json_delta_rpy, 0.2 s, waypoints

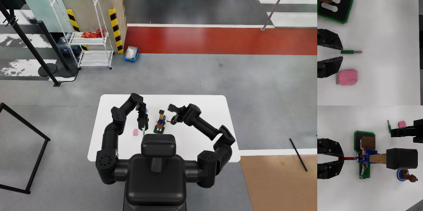R 486 -112 90, 13 39 -91, 96 -28 2, 8. L 440 121 27, -25 1 -97, 1 100 1, 18. Camera -189 -4 1384, 54 0 -84, 1 -100 1

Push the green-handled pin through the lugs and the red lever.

{"right": {"position": {"x": 0.0, "y": 0.1, "z": 0.0}, "grip": 0.00}, "left": {"position": {"x": -2.4, "y": -1.6, "z": -5.4}, "rotation": {"roll": -0.2, "pitch": 0.1, "yaw": 0.0}, "grip": 0.21}}
